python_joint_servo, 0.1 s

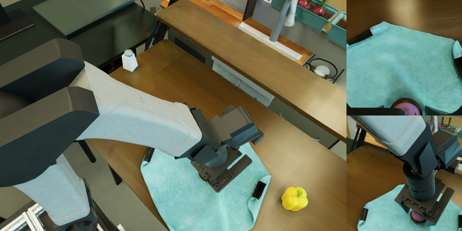R joints -20 94 45 -17 -6 -14, 285 -97 21, 41 -4 -91, -9 -100 0, 70. Camera 68 -212 619, 37 41 -83, 74 -67 0
arm.servo_j([-0.353, 1.641, 0.778, -0.303, -0.110, -0.243])
arm.gripper.move(0.070)

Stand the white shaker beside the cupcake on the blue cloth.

arm.servo_j([-0.351, 1.623, 0.768, -0.296, -0.110, -0.240])
arm.gripper.move(0.069)
